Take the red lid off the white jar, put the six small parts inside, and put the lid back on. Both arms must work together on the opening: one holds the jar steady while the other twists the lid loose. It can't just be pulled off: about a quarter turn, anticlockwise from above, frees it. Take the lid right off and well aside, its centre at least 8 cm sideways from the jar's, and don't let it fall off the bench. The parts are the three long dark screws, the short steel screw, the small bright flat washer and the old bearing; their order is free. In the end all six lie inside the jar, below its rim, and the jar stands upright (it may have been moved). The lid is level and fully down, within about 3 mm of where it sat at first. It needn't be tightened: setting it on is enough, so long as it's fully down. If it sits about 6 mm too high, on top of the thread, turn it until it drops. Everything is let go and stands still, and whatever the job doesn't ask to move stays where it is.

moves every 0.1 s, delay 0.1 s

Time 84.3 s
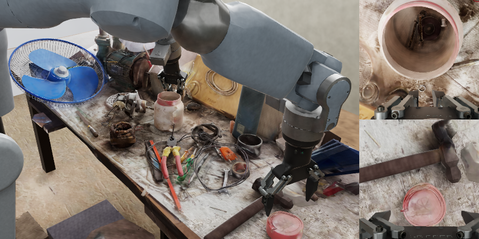C531 R556643400497600501591502541100e489522361 L498644534512596524407503535021e412540541

hold
hold
hold
L500502502
L501505503
L501506503
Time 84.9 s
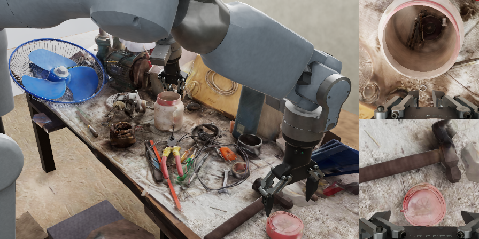C531 R556643400497600501591502541100e489522361 L499644534512596523407503536021e412542541

L502506502
L502506502
L502506502e498510500
L502506503e498511501
L501507501
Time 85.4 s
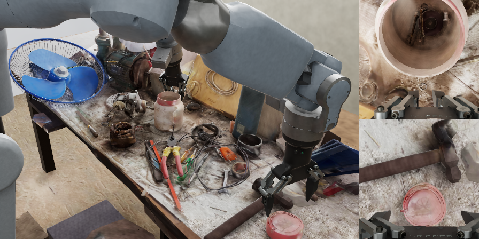C531 R556643400497600501591502541100e489522361 L499647535513596524407503536021e412544541

L501506502
L502506500
L501507500
L501506501
L501505501
